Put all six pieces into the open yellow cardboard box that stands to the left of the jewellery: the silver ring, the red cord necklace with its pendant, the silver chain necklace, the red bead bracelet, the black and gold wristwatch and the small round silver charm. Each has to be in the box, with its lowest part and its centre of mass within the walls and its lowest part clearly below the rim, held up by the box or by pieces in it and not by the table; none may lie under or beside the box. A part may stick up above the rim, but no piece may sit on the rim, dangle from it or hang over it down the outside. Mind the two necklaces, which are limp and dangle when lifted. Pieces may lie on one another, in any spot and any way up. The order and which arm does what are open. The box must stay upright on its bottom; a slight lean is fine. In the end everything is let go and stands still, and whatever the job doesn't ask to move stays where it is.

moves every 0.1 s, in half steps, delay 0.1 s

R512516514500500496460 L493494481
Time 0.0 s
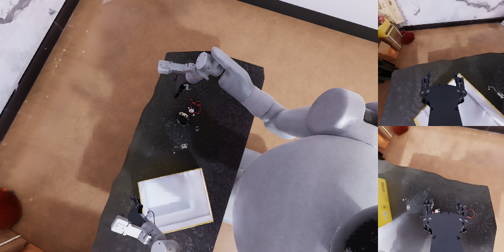C579 R484703334444583503510503599070e584662289 L437705204429559538548502588070e552661139

R522532529499502494460 L486490464
R534552550499504489467 L478484439
R543564559500504487486 L476480427
R551578570501504484495 L476480425
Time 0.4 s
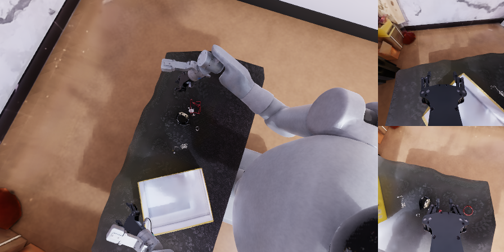C579 R491715344451587503512503599027e584661293 L432702192429559539548501587070e551659134

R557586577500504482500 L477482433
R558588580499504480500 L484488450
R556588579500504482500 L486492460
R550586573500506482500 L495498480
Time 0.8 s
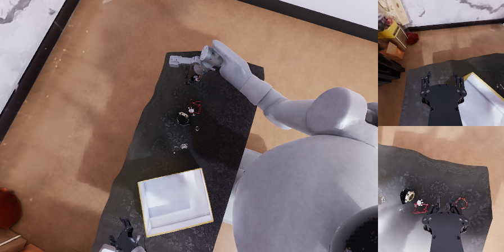C579 R502731358462592504514501599026e582659300 L429699183429559538548501587070e550657129

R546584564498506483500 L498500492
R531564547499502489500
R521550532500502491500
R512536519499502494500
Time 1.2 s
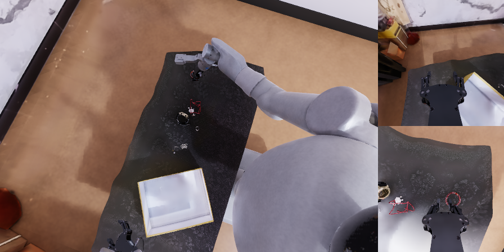C579 R509746368471595505516500599026e575655306 L429699182429559538548502588070e550657128

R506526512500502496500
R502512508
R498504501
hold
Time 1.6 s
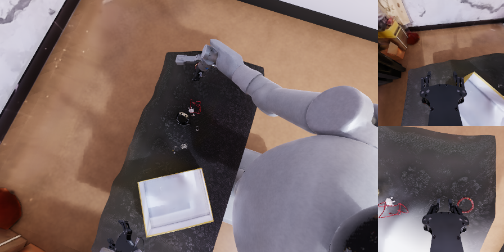C579 R510749369473596505517500598026e572653308 L429699182429559538548502588070e550657128

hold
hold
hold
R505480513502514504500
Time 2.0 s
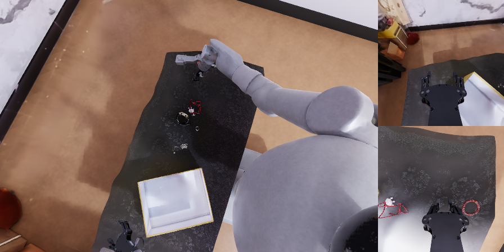C579 R510748370472596506519499598026e573654308 L429699182429559538548502588070e550657128

R510462529502528508500
R523472554505542513500
R533488571507552514500
R532508562504548512500
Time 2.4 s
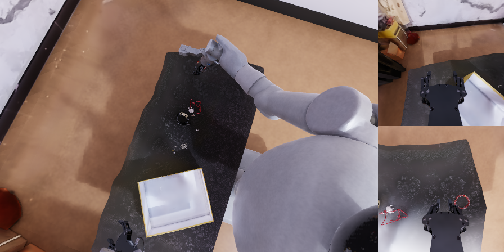C579 R514743380468593518544498590026e574655306 L429699182429559538548502588070e550657128

R522522547504538512500
R509526527501528511500
R504528512499520507500
R499516503499510503500
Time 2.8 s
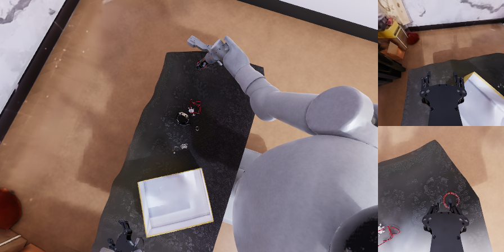C579 R517748388468591527562499578026e571654306 L429699182429559538548502588070e550657128

R496504497
hold
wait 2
R499504498
R499508498
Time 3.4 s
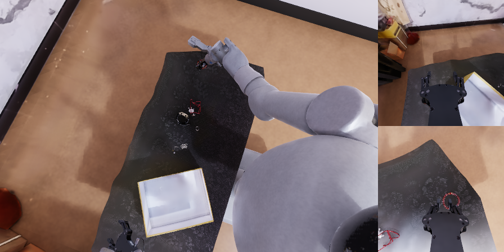C579 R517749387468591527563500577026e570654306 L429699182429559538548502588070e550657128

R499510498
R501510502
R502508504
R501508502
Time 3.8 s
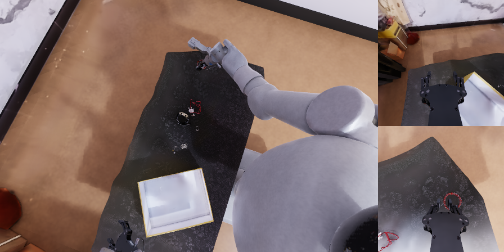C579 R517751387468591527563500577026e569653307 L429699182429559538548502588070e550657128

R499508503
R501508502
R501506502
R501504502
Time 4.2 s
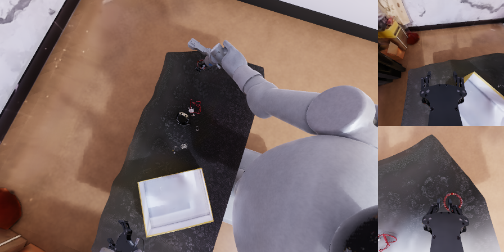C579 R517753387468591527563500577026e568652308 L429699182429559538548502588070e550657128

R499502503
R500502504
R502504504
R502504504
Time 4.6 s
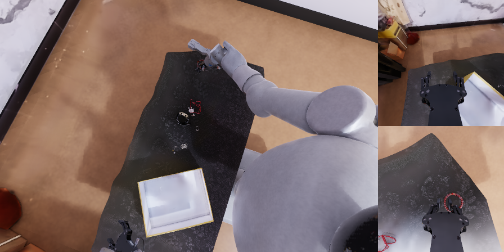C579 R517754387468591527563500577026e568651309 L429699182429559538548502588070e550657128

R501504502
R502506499
R500500500
R500500500
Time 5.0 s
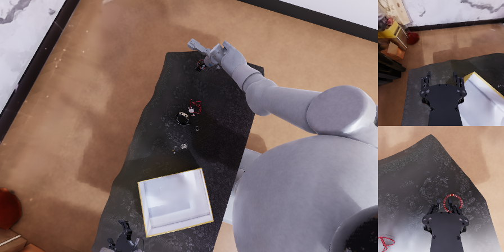C579 R516754388467591527564500577026e567651310 L429699182429559538548502588070e550657128

hold
hold
R503502501500500500491
R503504501500500500491
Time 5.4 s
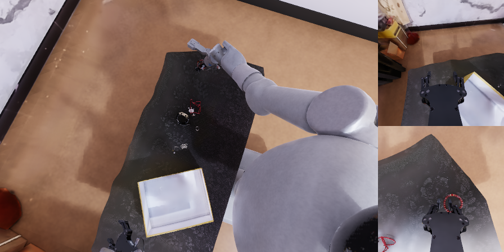C579 R517754388467591527564500577021e567650310 L429699182429559538548502588070e550657128

R500506500500500500477
R499506498500500500481
R499504498500500500491
R502502499500500500494
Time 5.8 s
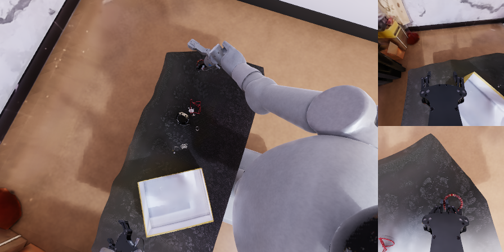C579 R516755388467590527564500577007e567650310 L429699182429559538548502588070e550657128

R502502499500500500494
R502502499500500500494
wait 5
R503488496500498500494
R504472496500494500494
R501454493503490501494
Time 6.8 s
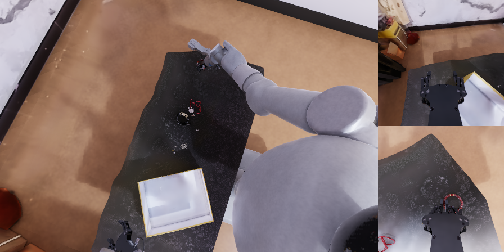C579 R517752387467591526562501578007e569652308 L429699182429559538548502588070e550657128

R501442488503490501494
R500442478503488501494
R500442473503488501494
R500466482503492501494
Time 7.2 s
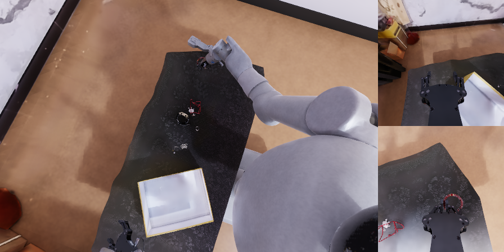C579 R517741383464590524556501583007e575657302 L429699182429559538548502588070e550657128

R500488496
hold
R496496500
R496496500
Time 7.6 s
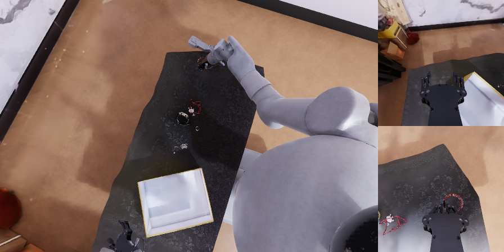C579 R517739382463590524555500583007e578659299 L429699182429559538548502588070e550657128

hold
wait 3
R495496473500494500494
R490492445499488498494
R487490412499482498494
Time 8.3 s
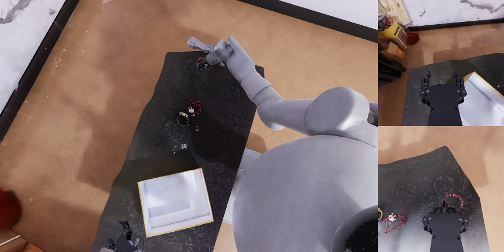C579 R515738377462590523551500586007e581660296 L429699182429559538548502588070e550657128

R483486396501476497494
R482486377501472497494
R480482367499470498494
R482482363499470498494
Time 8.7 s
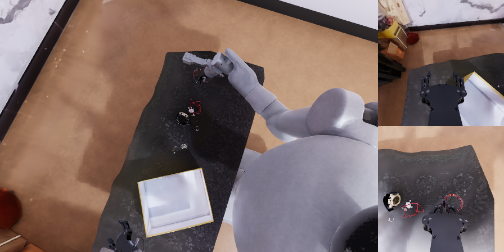C579 R510733350459590515531499595007e590663284 L429699182429559538548502588070e550657128

R482482366501468497494
R480482362499468498494
R479482365499470498494
R481482364499470498494
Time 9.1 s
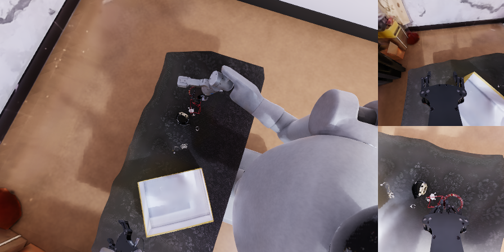C579 R506730326458591507512498599007e597663277 L429699182429559538548502588070e550657128

R478480363499468498494
R478480363499468498494
R478478363499470498494
R479478365499470498494
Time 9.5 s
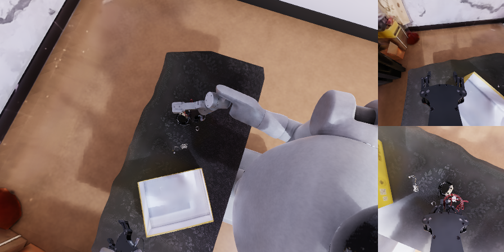C579 R501726299459591497490498599007e601663273 L429699182429559538548502588070e550657128

R476478364500468500494
R476478364500468500494
R476478364499468498494
R471476367500468500494
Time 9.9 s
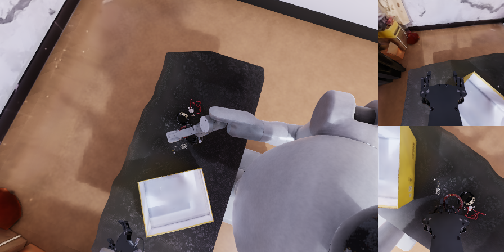C579 R497722271462592488467499595007e600663272 L429699182429559538548502588070e550657128

R470474370500470500494
R473478366500470500494
R471480367500468500494
R470486365500468500494
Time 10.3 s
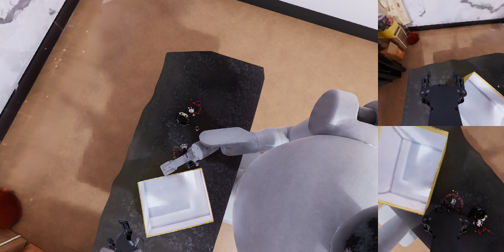C579 R492717240467592479445499583007e590664269 L429699182429559538548502588070e550657128

R469488368500468500494e432500467
R473514372500468500494
R473540379500470500494
R483582408503482496494
